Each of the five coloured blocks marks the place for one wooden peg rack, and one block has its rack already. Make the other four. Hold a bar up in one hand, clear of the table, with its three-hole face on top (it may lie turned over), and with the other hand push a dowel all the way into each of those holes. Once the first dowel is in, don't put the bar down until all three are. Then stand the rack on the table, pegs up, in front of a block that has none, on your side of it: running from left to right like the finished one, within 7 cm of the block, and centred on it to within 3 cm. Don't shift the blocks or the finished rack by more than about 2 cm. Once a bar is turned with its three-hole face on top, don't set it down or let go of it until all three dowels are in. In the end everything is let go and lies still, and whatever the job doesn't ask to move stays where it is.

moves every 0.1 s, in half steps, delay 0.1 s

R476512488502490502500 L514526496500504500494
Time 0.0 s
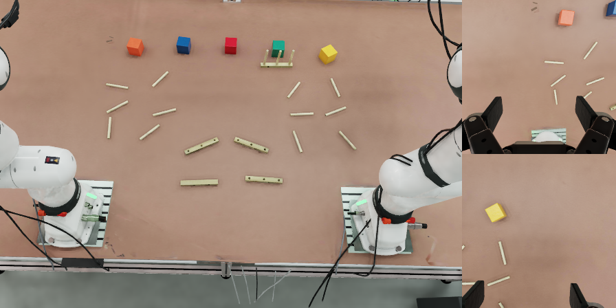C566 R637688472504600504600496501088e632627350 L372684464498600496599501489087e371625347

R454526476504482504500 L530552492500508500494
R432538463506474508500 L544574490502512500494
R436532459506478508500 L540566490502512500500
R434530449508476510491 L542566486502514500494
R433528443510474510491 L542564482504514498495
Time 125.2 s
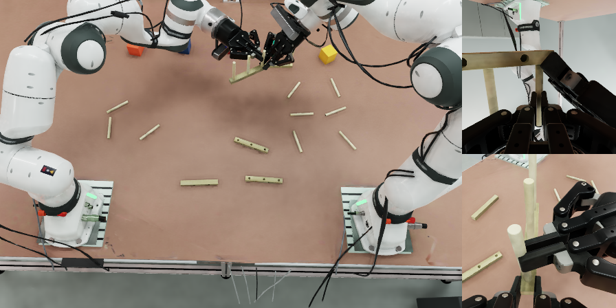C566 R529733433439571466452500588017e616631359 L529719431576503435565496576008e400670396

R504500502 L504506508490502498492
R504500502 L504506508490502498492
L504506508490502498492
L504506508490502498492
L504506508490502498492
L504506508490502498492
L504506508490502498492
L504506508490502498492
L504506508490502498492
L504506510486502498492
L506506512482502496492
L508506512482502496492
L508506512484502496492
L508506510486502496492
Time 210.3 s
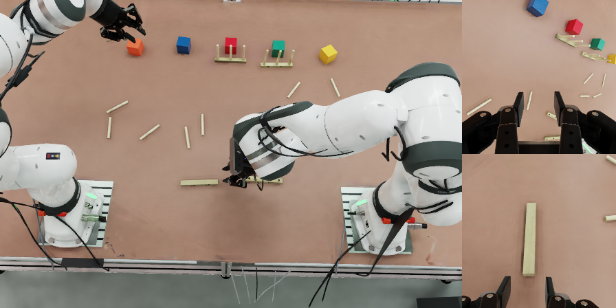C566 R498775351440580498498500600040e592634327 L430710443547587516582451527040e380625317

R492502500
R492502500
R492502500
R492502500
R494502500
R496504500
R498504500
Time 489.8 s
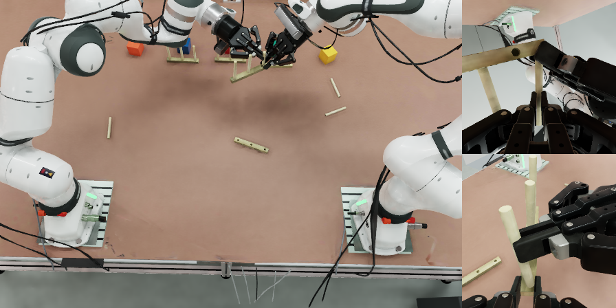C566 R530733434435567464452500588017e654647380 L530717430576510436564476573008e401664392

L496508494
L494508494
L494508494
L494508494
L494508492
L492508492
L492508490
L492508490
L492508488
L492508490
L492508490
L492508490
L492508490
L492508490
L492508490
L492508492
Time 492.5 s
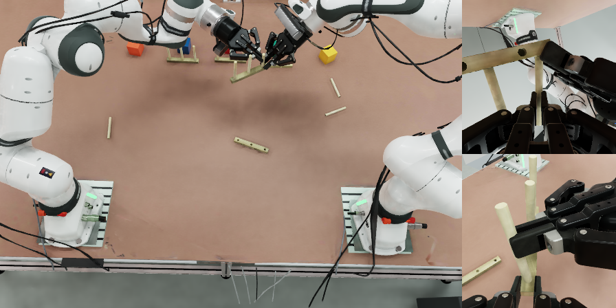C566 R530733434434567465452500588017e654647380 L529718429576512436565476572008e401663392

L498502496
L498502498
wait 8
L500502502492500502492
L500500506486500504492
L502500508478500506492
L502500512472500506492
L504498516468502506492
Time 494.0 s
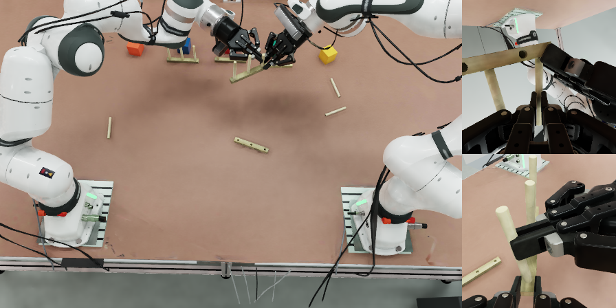C566 R529733433435567464452499588017e654647380 L529718429576512436565479573008e401663392

R504500502 L504498520464502504492
R504500504 L506500522462502502492
R506500504 L506500524460502502492
R506500504 L504502520468502500492
R506500504 L504502518476502498492
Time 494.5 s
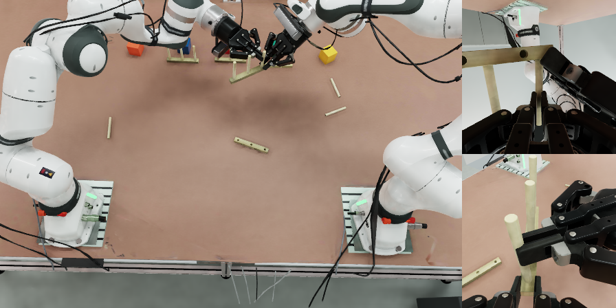C566 R529733433435567464452499588017e654647380 L529718431575507435566492575008e402667394

R506500504 L504500514482500496492
R506500504 L504500512486500496492
R504500504 L504500512488500496492
R504500504 L504500512488500496492
R504500504 L504502512488500496492
R504500504 L504504512488500496492
R504500502 L504504512488500496492
R504500502 L504504512488500496492
L502504512488500496492
L502502510488502498492
L502502510488502498492
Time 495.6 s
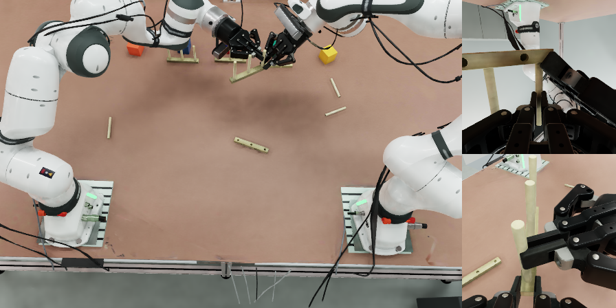C566 R530733434434567464452500588017e654647380 L529719432575504434566495575008e402669395

L502504510488502498492
L502504510488502498492
L502504508490502498492
L500502508490502498492
L500504508490502498492
L500502508490502498492
L500502508490502498492
L500504508490502498492
L500504508490502498492
L500502508490502498492
L500502508490502498516
L500502508490502498516
L500502508490502498516
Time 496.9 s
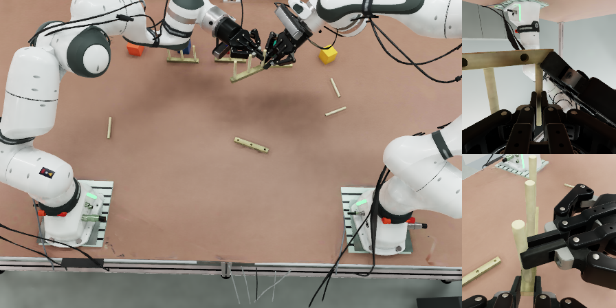C566 R530732434434567465452499588017e654647379 L529719432575504434566496575012e402670395

R500504494 L500498510490500496508
R496510488 L500490512492500496500
R496512488 L500486514494500496500
R496512490 L478480534494500496500
R496512490 L455478552496500496500
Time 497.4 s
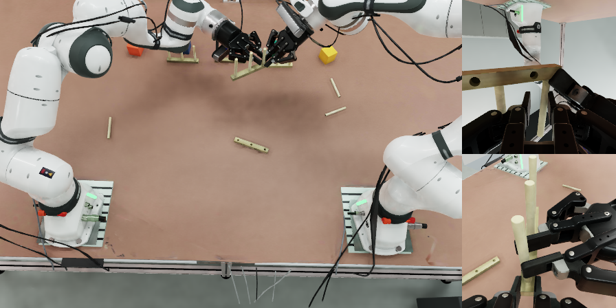C566 R530731435434566465453499588017e655647379 L529722432575502434566498575024e402672396

R496512490 L455478552496500496500
R496512490 L439478557
R496512490 L433478557
R496512490 L429478555
R496512490 L421478555508500492500
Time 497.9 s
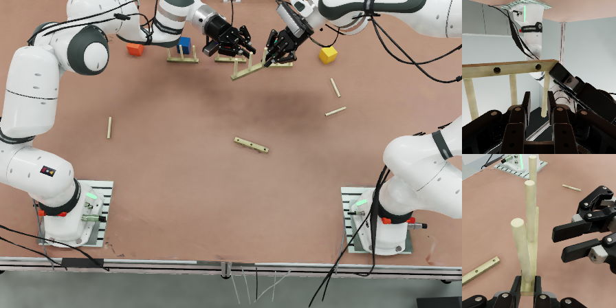C566 R530731435434566465453499588017e655647379 L519722439575501434566499575024e398673398

R496512492 L417478553518500488500
R496510494 L426478545532502482500
R498508500 L432478535542504478500
R500506502 L442476527550504476505
R500506504 L448472521554504477505
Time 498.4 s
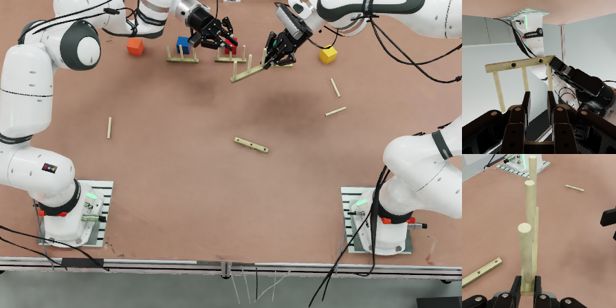C566 R530732433434566464452500587017e655647379 L504723446574505433567486573024e392672400

R500506504 L450472518556504477506
R500506504 L448472513556504477500
R500506504 L446476511556504477500
R500506504 L446478511556504477500
R500504504 L446482511558502477500
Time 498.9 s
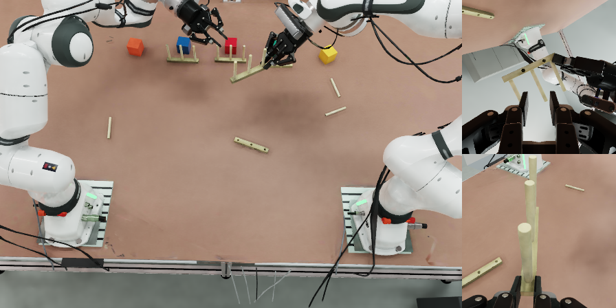C566 R530732433435566464452500588017e655647379 L495722450573517434566455560029e389667399

R500502504 L448482513558502477500
L448484511558502477506
L448484511558502477506
R496506510500508500490 L450484510558502479508
R492510518500516500490 L450484510560502479500
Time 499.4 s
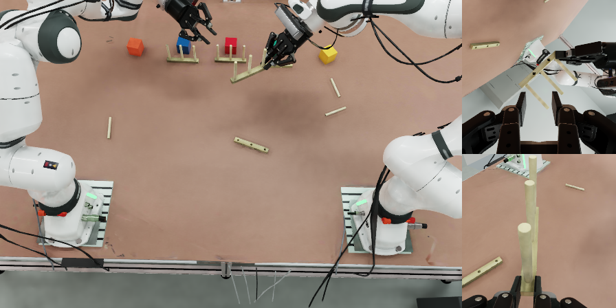C566 R530733433435566464452500588017e654647379 L487721452574527438560431541035e385660396

R488514522500522498490 L452486508558502479500
R486516520498526498490 L456486508558504481500
R486514518498528500490 L460488506558506481500
R488514518496528498490 L464490506558508483500
R490514520498530498490 L470492504558510485500
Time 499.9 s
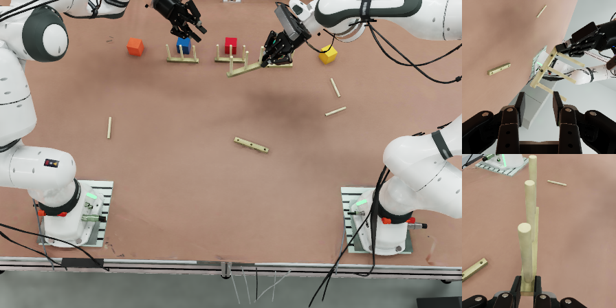C566 R528735438430567473463499593017e654647380 L478721455576537446550414510037e381651390

R492514520498530498490 L474494504558512485500
R492516520498530496490 L480494502558514487505
R492516518498528496490 L482494502558516487505
R492516520498528496490 L488494502558516487505
R492516520498530496490e466476486 L490496500558518489500
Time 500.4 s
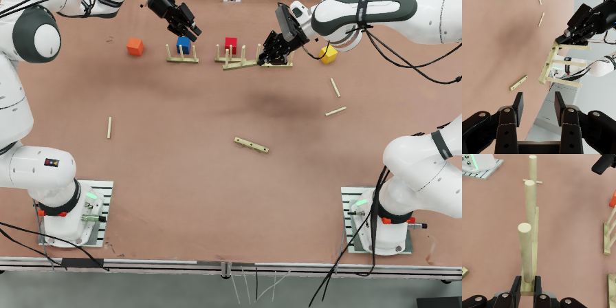C566 R526738442426566485479499598017e653646380 L474723456575547453541412477042e380646385

R492516520498530496490e466478486 L496496498556520491500
R494518520498530494490 L500498496556520491500
R496518520500528494490 L506498496558522493500
R496516520498528494490 L508500496558522495500
R494516520498530494490 L512500494558524497500
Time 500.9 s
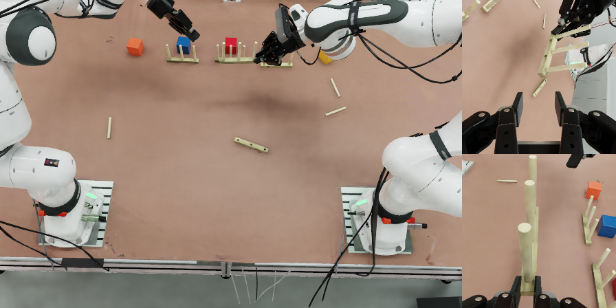C566 R523740447424565498496499600017e650645380 L473726456572557460530422445042e380643381

R494516520496530494490 L516500494556524497500
R496512512498522496490 L518502494556524497500
R500506504498514496490 L520504494556526499500
R504502500498508496490 L520504494558526499500
R506500500496506496490 L520502492558526499500
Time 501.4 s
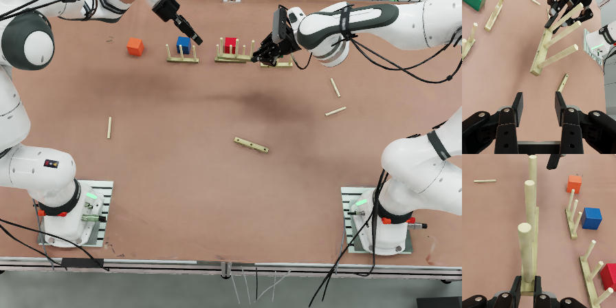C566 R521743450425566507508499600017e647645381 L476730455567567468518444419042e382640376

R506500498496506496490 L518502492558526499500
R506500498496504496490 L516502492558526499500
R504500496496504496490 L510496494542518500500
R504500496 L508494494538516500500
R502498496 L506494496538516500500
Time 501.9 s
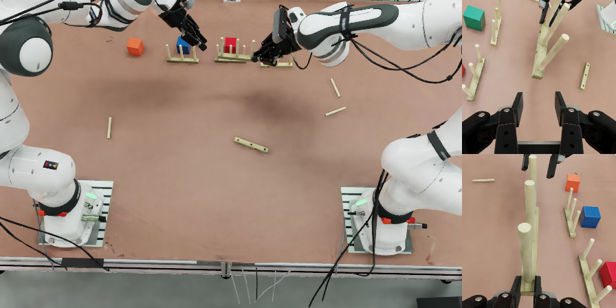C566 R522743450425566508509499600017e647645381 L480733454564574479504470405042e384637372

R502498496 L508494498538516500500
R502498496 L510494496540516500500
R502498496 L512494496540518500500
R502500496 L510494496540518500500
R502500496 L506490496530512500500
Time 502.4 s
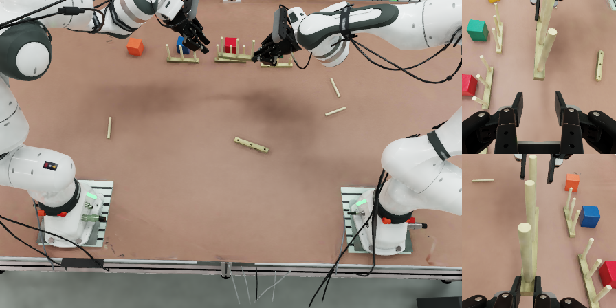C566 R522743450426566508510499599017e646645380 L482735454563577488493490401042e385636369

R502500494 L502486496520506500500
R502500494 L500482498512502500500
R502502494 L498480500510500500500
R502502494 L500480502508500498500
R502502494 L500480502508500498500
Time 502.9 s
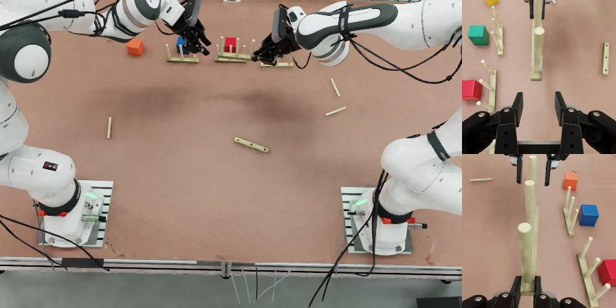C566 R522742450426567509511499599017e645644380 L483736453562578491489497401042e385635368

R502502494 L500482502508500498500
R502502494 L500482502508500498500
R502502494 L500482502508498500500
R502502494 L500480502506498500500
R502502496 L500480500506498498500
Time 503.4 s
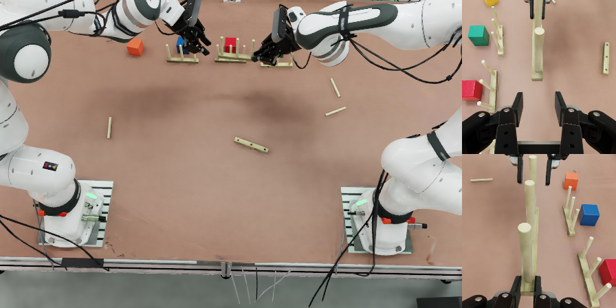C566 R522742450426567508511500599017e645644380 L483736454562578491489497401042e385635368

L500480500506498498500
L500480500506498498500
L500480500506498498500
L500480500506498498500
L500482500506500498500
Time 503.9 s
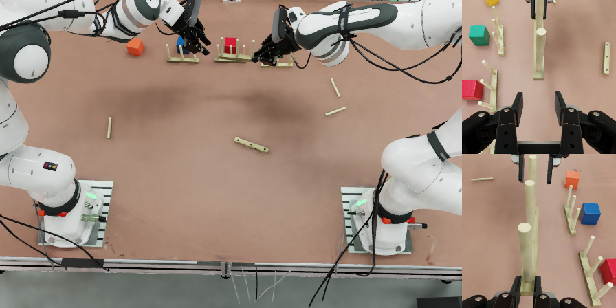C566 R522743450427567508511500599017e645644379 L483736454562578492489498401042e385635368

L518500496
L532518496
L544530496
L538528500
L540530504
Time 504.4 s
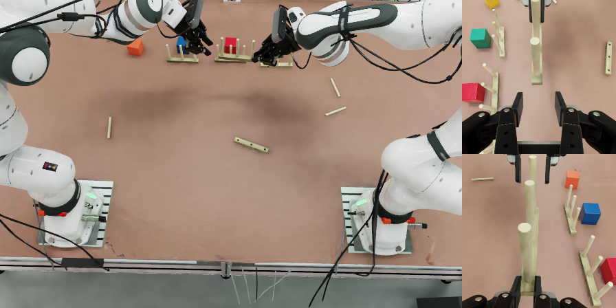C566 R522743450427568508511501599017e645644379 L485736452561579494488501401042e386634366

L536528508
L536526512
L536524512
L536522514
L538518516
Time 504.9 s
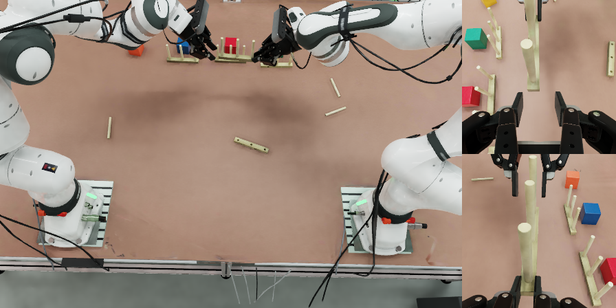C566 R522743450427568508511501599017e645644379 L488740451561579494488501401042e387635368

L538518516
L538516516
L532514518
L528510518
L524508518
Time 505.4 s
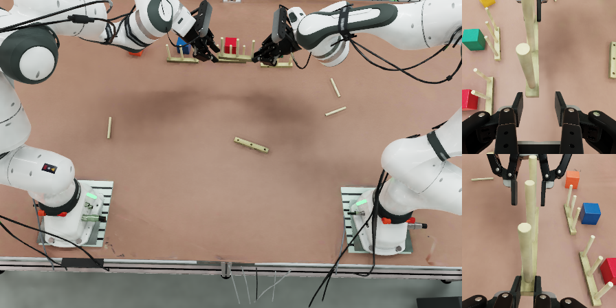C566 R522743450427568508511501599017e645644379 L491742450561579494488501401042e388637370

L524506518
L522506518
L522506518
L522506516
L522506516
L522506516
L522506516
L522506516
L520506516
L516506512
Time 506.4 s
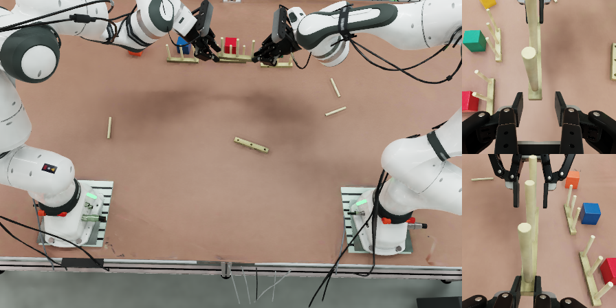C566 R522743450427568508511501599017e645644379 L492742452562578494488501401042e389637371

L510504508
L506500502
L502496500
L500496498
hold
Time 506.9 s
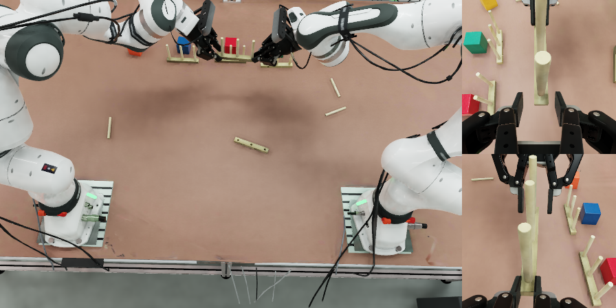C566 R522743450427568508511501599017e645644379 L494743453563578493488501401042e389639373

hold
hold
hold
hold
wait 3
L498498500500498502460
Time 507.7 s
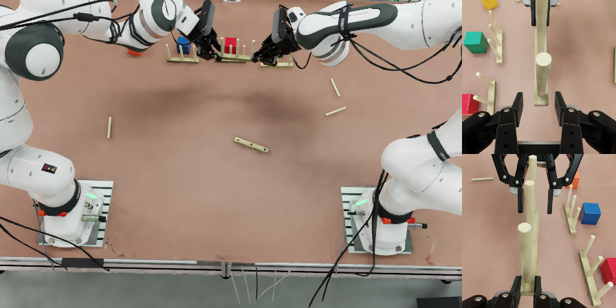C566 R522743450427568508511501599017e645644379 L494743453563578493489500401042e390639373

L498498500500500502460
L498498498500500502460
L498498498500500502472
L496498500502500502483
L496498500502500502483
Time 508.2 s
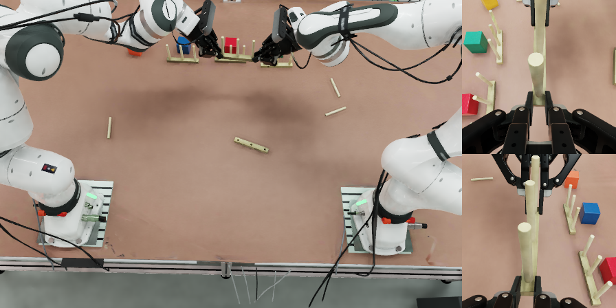C566 R523743450427568508511501599017e645644379 L494743453563578493489500401017e390639373

L496498500502500502483
L496498500
L496498500
L496498500
L496498500
L496498500
L496498500
L496498500
L496498500
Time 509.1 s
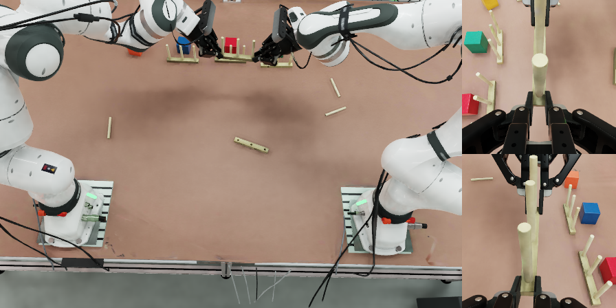C566 R523743450427568508511501599017e645644379 L494743453562578494489500401017e390639373

L496498500
L496500500
hold
hold
hold
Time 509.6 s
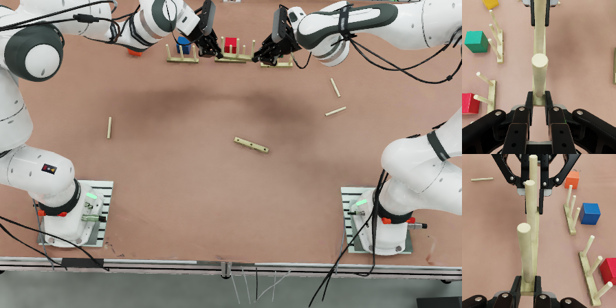C566 R522743450427567508511501599017e645644379 L494743453562578494490501401017e390639372

hold
R500500500500500500523
R500500500500500500523
R500500500500500500523
R502500502502500500514
R504498504 L500502496
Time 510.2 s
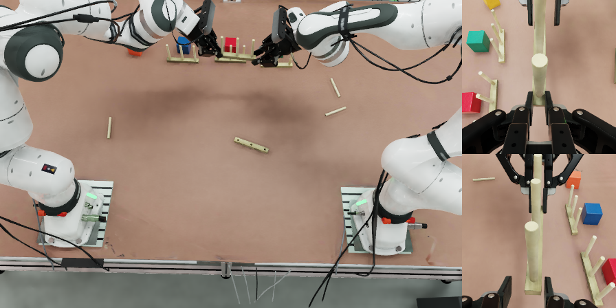C566 R522743449427568507510501599039e645643379 L493742453562578495490501401017e390638372

R506496506 L502502494
R526476504 L502502494
R548458502 L502502494
R570454501504494498500 L500502496
R586462501508488494500 L500502496
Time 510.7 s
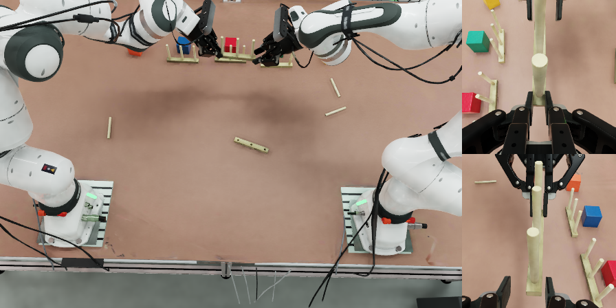C566 R524739449426567506509501600040e647643377 L494742453562578495490501401017e390638372

R592490505512478488500
R588510507518468484500
R578524509520464482500 L470506504
R568526513520464484500e500492488 L442512509
R560524519518468486500e494494494 L418514513
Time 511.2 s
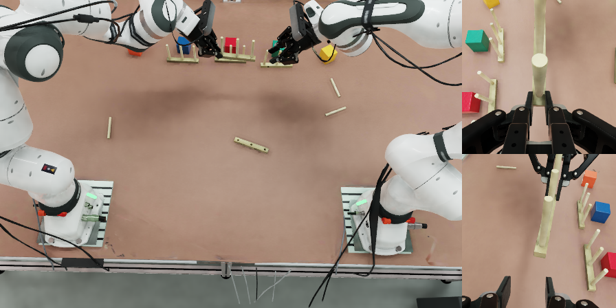C566 R538739447429570498492495600040e653640371 L493743453561579495490501400017e389638372

R558520525518468484500 L402512515498500498490
R558518531520468484500 L398508513
R556516531520468484500 L404504511498498494490
R556518531520468484500 L408504509500498492490
R556520529518468484500 L410504507500498492490
